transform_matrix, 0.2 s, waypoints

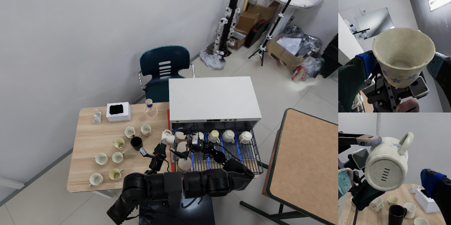R 235 -2 351, 18 93 32, 97 -23 12, 85. L 238 30 359, 81 -42 41, -47 -4 88, 63. Camera -129 16 1263, 50 -2 -87, -7 -100 -2
right matrix: -0.187 0.966 0.177 0.235 -0.285 -0.226 0.931 -0.002 0.940 0.123 0.318 0.351; gripper: 0.085
left matrix: 0.356 -0.470 0.808 0.238 0.906 -0.038 -0.421 0.030 0.229 0.882 0.412 0.359; gripper: 0.063

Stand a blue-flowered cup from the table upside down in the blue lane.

right matrix: -0.189 0.964 0.184 0.237 -0.282 -0.233 0.931 0.007 0.941 0.124 0.316 0.355
left matrix: 0.356 -0.470 0.808 0.238 0.906 -0.039 -0.422 0.030 0.229 0.882 0.412 0.359; gripper: 0.022
